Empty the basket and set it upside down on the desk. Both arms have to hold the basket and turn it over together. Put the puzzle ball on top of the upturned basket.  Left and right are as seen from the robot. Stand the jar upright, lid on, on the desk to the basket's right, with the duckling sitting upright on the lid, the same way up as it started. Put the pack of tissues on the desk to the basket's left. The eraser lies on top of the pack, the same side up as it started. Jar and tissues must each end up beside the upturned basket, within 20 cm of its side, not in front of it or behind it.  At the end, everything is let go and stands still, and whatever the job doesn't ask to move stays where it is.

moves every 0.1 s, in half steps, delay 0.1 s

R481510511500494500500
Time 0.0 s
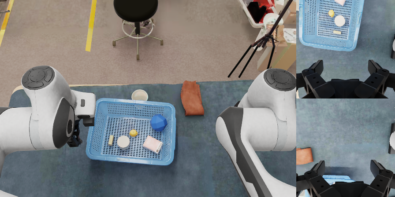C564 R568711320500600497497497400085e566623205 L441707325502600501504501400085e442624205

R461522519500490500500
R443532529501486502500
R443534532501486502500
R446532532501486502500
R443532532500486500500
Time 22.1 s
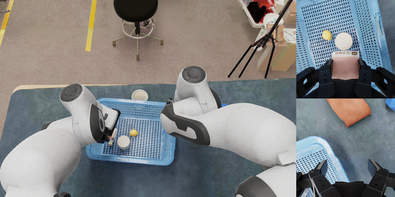C564 R529753352500600500588500453076e560619264 L457752336520598496468503405042e444616248

R432510484502510499500 L439480483497494490490
R432510484502508499500 L439482486497496490490
R433512483502508499500 L437490484498496488490
R433514483500508500500 L437494484498494488490
R432512484500508500500 L437504484498494488490
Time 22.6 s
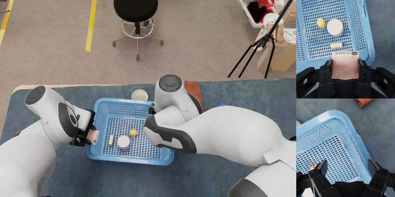C564 R512755346500600500584500446076e557621266 L440749332530595494473503404042e441616244

R432512484500510500500 L440512485497494490490
R433512485502510499500 L443522488497494490490
R433512483502508499500 L444528489495496488490
R432512484500508500500 L447534490495496488490
R432512484500508500500 L447538492497496490490
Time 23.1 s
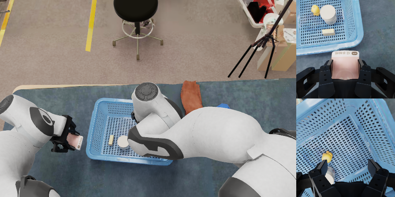C564 R492758340500600500579500439076e552623270 L423754327540591493479502402042e436617252

R433512485502508499500 L454544494498494491490
R436514483502508499500 L460546492497494490490
R460510489 L477528498498498494490
R469512494499504498500 L486526502498498494490
R469514497500506500500 L491524502499496493490
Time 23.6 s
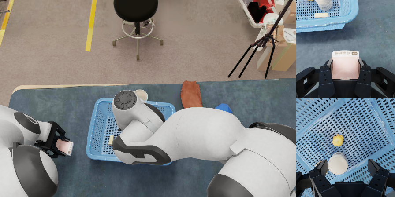C564 R480760336500600500575500434076e547626274 L414763326546589493483501402042e430620265

R460518492 L485536494498496491490
R471514493502504499500 L486526499
R487514500 L495516504499500496490
R488516502502504499500 L503514503
R487520500 L500520500497498497490
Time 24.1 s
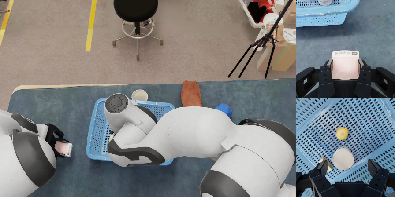C564 R473763334500600500573500432076e545628276 L412770325550586492484500401042e428623271

R488518502500504500500 L498516501
R491514502 L497512503500498497490
R490514501502504499500 L498514501
R489514499 L500516500499498496490
R491512502 L501510502
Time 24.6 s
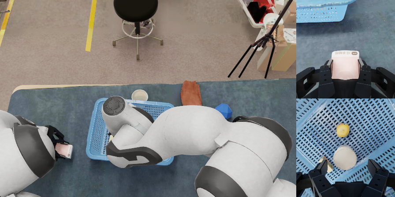C564 R471766333500600499571500430076e543630278 L411774325552585492486499401042e426625275

R497508505 L501502504
R499504506
hold
hold
hold
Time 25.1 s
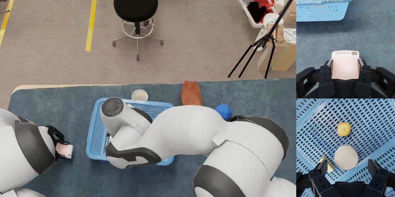C564 R470767334500600500571500430076e542630279 L411775325553585492486499401042e425626277

hold
hold
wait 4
R498516501 L500512500
R500528503 L500520500
R500534503 L499526498
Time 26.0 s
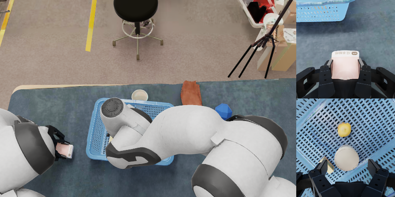C564 R470769334500600500571500429076e541631280 L411775325553585492487499401042e425626277

R501518504 L498516501
R500510503 L497512503
R498510501 L497512503
R500516500 L498518501
R500512500 L498514501
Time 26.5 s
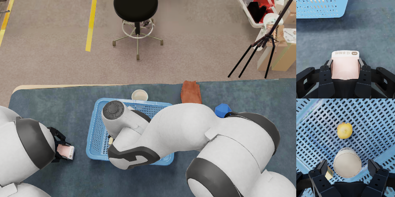C564 R470775334500600500571500429076e539634283 L411779325553585492487499401042e424628280

R500510500 L498512501
R500512500 L498512501
R500514500 L498516501
R500508503500502500460 L498512501501500502530
R498500501500502500460 L497506503501500502530
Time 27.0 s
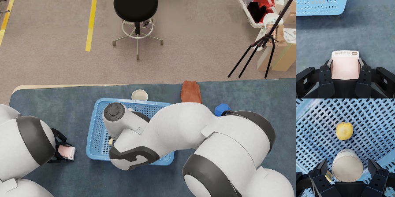C564 R470778334500600500571500429074e538635285 L412782325553585492487499401042e424629282

R499498498500500500460 L498502501500500500530
R502500499500500500460 L500500500500502500523
R502500499500500500460 L500500500500502500514
R502500499500500500460 L497502500500500500506
R502500499500500500460
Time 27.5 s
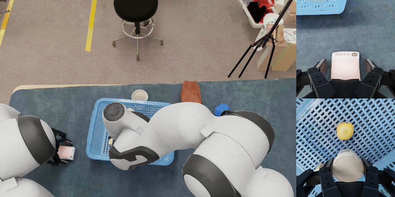C564 R470778334500600500570500429050e538635285 L411782325553585492486499401072e424629283

R502500499500500500460
hold
hold
R500472500 L486476502
R500444500 L470450504
R518420500 L465412508501500510493
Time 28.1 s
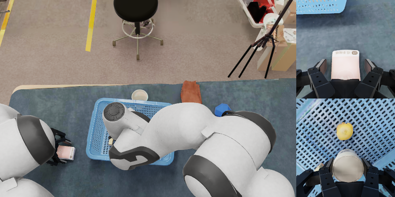C564 R470775335500600500570500429050e539634283 L409780326552585492486500401072e424628281

R537420498 L474394509502500522493
R554444499 L515412508502502524495
R554460499 L544440505501500520500
R531480497 L534480500499500511500
R534480497 L535482505501500510500
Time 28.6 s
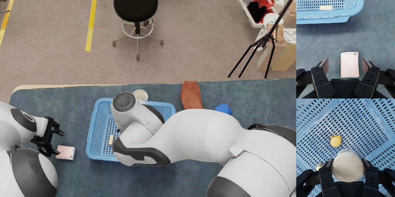C564 R482759335501600501570500429050e548624271 L411760329538592494486499401065e432618260

R546476498 L545476504501500510500
R567470502 L567468509503500513500
R567470502 L572472508503500513500
R558476498 L562482506502498514500
R560476500 L563486507502498514500
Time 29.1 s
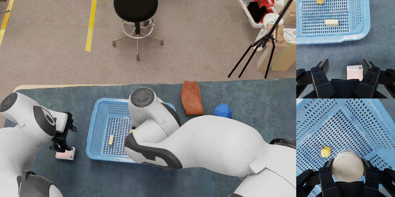C564 R495754335501600500570500429050e553620263 L424754331530595495486500401065e437616251

R564474501 L569492510502500514500
R562474500 L567498509502500514500
R562480500 L563512513503500516500
R565482500 L563520513504500517500
R567488502 L557534512503498516500
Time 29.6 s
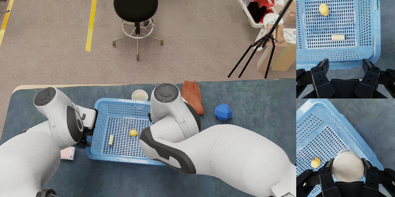C564 R512748336501600500570500429050e558617252 L442754334518598497485500401065e441616248

R565492500 L551544515502498514500
R564500501 L544552515502500514500
R564504501 L541554515502500514500
R565510503 L530556511503500513500
R564514501 L518558509503500513500
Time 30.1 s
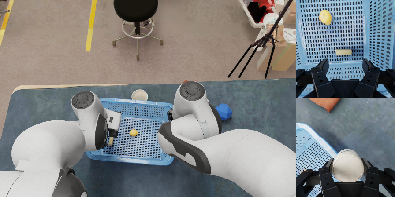C564 R530748336501600500570499429050e561616247 L454766337505600498485499401065e444618260

R562520503 L504534505502498509500
R562524506 L500510503
R562526506 L497492503
R562528506 L497496497
R562528506
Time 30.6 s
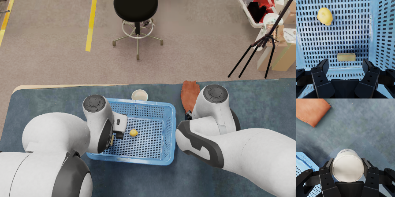C564 R546754336500600500570500429050e563616249 L456772338500600500486500401065e445620268

R562528506
R560530507
R558530507
R535518505
R527518504
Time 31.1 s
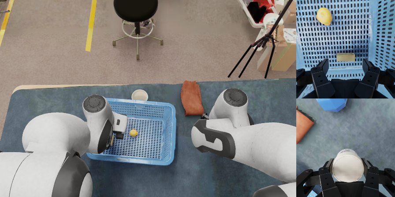C564 R562761337500600500570500429050e566617255 L456772338500600499486499401065e445620268

R525518505
R535524505
R527518504
R512514505
R505514506
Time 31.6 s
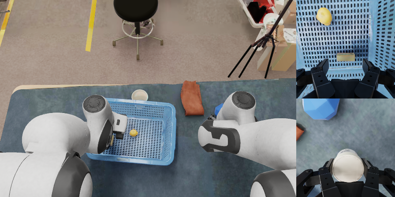C564 R568766337500600500570500429050e567618260 L456772338500600500486500401065e445620268

R509518505
R509516505
R509512505
R507512505
R507514505
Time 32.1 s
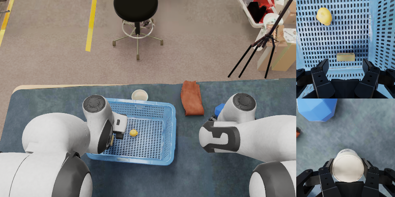C564 R570769337500600500570500429050e568619264 L456772338500600500486500401065e445620268

R505510506
R504504505
R501500504
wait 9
R500510500 L502516499
R500518500 L502528499500498500500
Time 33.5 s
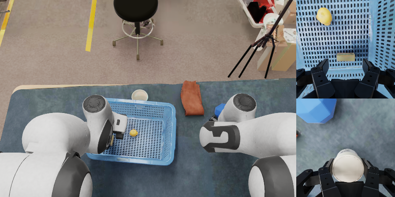C564 R571771338500600500570500429050e568620266 L456772338500600499486500401065e445620268

R501522502 L503536500500496500500
R501512502 L501522504
R501510502 L501514504
R501510502 L500512503
R501516502 L501520502
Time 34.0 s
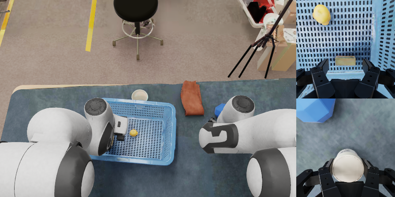C564 R571775338500600500571500429050e569621270 L456777338500600499488499401065e445622274

R501510502 L503516503
R501508502 L503514503
R503508500 L500514503
R502512499 L500516503
R501508502500500500524 L500512503500500500460
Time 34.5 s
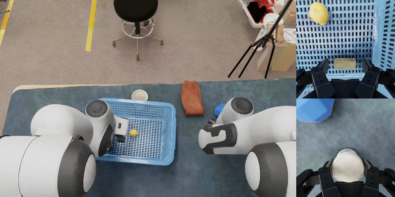C564 R571778338500600500571500429050e569623273 L456780338500600499488499401065e445624277

R501502502500500500524 L501504502500500500460
R501498502500500500524 L501502502501500502460
R500500497500500500517 L501502502501500502460
R502500499500500500509 L501502502500498500460
L500502500500498500460
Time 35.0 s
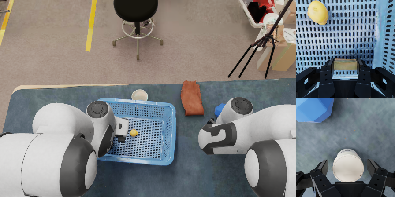C564 R571778338500600500571500429073e569623274 L456781338500600500488500401040e445625278

L498502501500500500460
L501502502500502500460
hold
R500472500 L500474500
R500446500 L500446500
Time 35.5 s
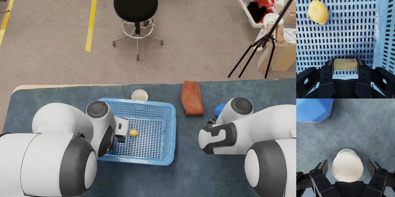C564 R571778338500600500571500429074e569623272 L456781338500600500488500401040e445624276

R489410499 L493406498
R479400497 L488390492
R460420499498502501482 L471406487
R449446501498502501482 L457428483
R439472504500500500486 L443458482
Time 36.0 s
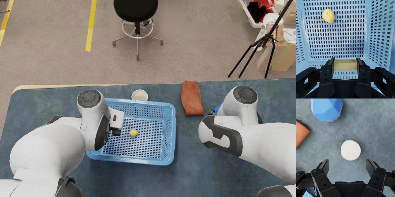C564 R566758338500600500571500429066e566617253 L453759337500600500488500401040e444617255

R435476507500500500494 L441468482
R434480505 L439480480
R431484505 L436486480
R431488505 L434496480
R431490505 L434502480
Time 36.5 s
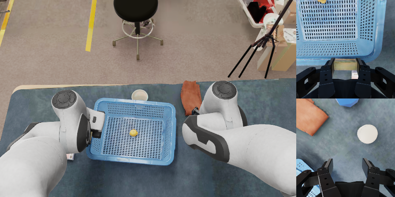C564 R550753340501600500571500430056e564616250 L437753333500600500488500401040e442616244

R431492508 L435510481
R431494508 L436512483
R431496508 L439518483
R430498506 L439522483
R430502506 L440530485
